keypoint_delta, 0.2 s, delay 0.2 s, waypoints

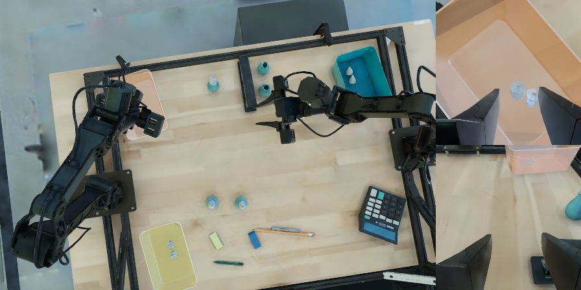R 118 927 146, -88 47 -9, -12 -3 99, 43. L -230 928 160, 14 91 38, 93 1 -36, 33. Camera 1009, 0 100 6, 100 0 0

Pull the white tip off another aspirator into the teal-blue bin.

R486501415503494491497494480 L500500500505499499496499502
